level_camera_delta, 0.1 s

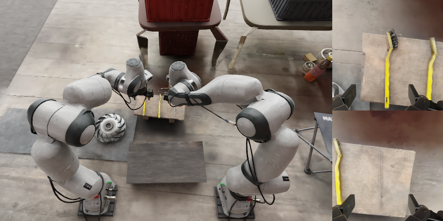R 49 1055 597, 0 100 0, 100 0 -2, 89. L -166 1050 620, 0 100 0, 100 0 -2, 88. Camera 1210, -1 89 46, 100 1 0

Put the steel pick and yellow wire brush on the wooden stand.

R516463480499500500499 L484463482499500500501
